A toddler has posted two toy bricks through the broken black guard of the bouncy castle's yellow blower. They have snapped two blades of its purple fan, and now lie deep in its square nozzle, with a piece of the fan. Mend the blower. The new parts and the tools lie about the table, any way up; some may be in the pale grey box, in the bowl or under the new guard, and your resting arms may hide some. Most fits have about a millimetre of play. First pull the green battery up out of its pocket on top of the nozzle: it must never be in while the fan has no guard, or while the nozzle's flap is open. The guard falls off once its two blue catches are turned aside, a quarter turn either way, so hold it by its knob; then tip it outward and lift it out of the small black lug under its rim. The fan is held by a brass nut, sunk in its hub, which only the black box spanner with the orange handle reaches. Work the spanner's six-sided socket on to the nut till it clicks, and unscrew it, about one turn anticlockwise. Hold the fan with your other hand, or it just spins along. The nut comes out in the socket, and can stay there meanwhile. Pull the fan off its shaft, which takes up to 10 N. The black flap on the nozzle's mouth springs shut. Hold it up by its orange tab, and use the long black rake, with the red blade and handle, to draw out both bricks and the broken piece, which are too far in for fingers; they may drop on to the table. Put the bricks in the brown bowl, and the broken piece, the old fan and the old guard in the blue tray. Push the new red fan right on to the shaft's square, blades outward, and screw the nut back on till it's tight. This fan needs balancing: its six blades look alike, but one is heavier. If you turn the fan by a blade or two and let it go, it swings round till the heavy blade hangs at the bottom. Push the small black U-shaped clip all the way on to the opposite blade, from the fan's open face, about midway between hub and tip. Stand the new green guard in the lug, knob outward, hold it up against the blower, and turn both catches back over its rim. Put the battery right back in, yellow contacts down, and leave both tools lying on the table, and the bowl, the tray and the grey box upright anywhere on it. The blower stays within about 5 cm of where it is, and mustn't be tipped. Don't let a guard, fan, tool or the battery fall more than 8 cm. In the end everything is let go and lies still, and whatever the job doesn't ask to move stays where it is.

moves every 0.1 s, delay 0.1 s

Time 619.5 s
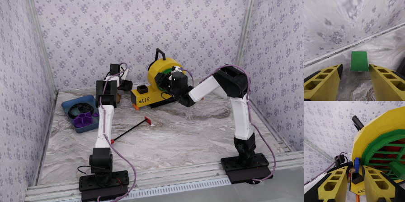C536 R507679556454502589568565534026 L457728607522561576596501472055

L505499508
L504498505
L503496504
L503495504
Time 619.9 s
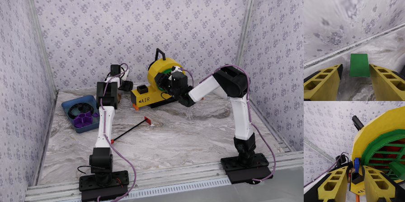C536 R507679556454502589568565534026 L457729607522560576596501471055

L503495504
L503495504
L502495504
L502495504
L502495504
L502495504
L501495504
L501496504
L500497503
L499498503
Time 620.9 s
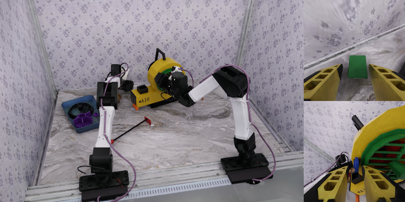C536 R507679556454502589568565533026 L458728608523560577596501471055

L499499502
L499499502
L499499502
L499499502
L499499502
L499499502
L499499502
L499499502
L499499502
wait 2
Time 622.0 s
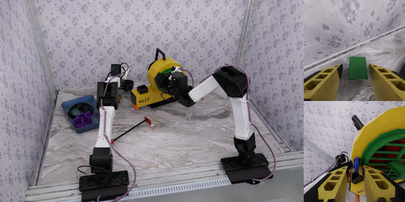C536 R507679556454502589568565533026 L458727608523559578596501471055

hold
R500499500500500500473
R500499500500500500473
R500499500500500501491
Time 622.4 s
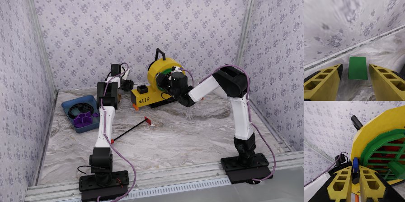C536 R507680557455502589568565533007 L458728608523559578596501471055

R499498499501499501493
R499498499501499501493
R499498499501499501493
R499498499508499486493
R499498499515499472493
R499498499521499460493
